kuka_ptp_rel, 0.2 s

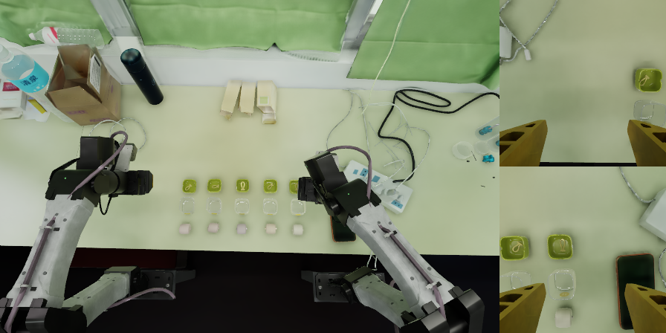R joints 26 77 57 -53 11 27, 267 -209 141, 36 -3 -93, -4 -100 1, 67. L joints 1 75 62 -59 1 1, 278 310 161, 31 0 -95, -1 -100 0, 67. Camera 70 -26 903, 32 1 -95, 1 -100 -1

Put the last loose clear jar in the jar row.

R: PTP_REL {A1 -4.92, A2 -0.95, A3 1.30, A4 -1.33, A5 -1.49, A6 -4.81}
R: GRIP(66.7)
L: GRIP(68.0)
